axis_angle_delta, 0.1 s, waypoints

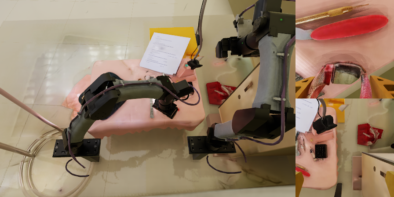R 276 -354 319, 46 0 -89, 1 -100 1, 93. L 162 -106 37, 4 -6 -100, -61 -79 3, 56. Camera -187 -27 835, 47 1 -88, -2 -100 -2

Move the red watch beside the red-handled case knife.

right position: 0.0 0.0 0.0
left position: 0.7 0.2 -0.9; rotation: 0.12 -0.96 0.26 2.6; gripper: 5.0
